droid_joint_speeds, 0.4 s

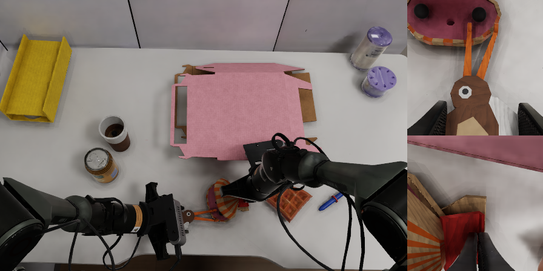R joints 34 107 -47 15 30 13, 222 -106 27, -4 18 -98, 19 -96 -18, 0. L joints -41 104 -20 49 -34 -15, 161 51 42, 12 -64 -76, -98 -21 3, 48. Camera 10 5 863, 40 -1 -91, 0 -100 1

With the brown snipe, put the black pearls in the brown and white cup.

[0.00, 0.00, 0.00, 0.00, 0.00, 0.00, 1.00, -0.05, 0.08, -0.06, -0.07, -0.02, 0.04, 0.53]
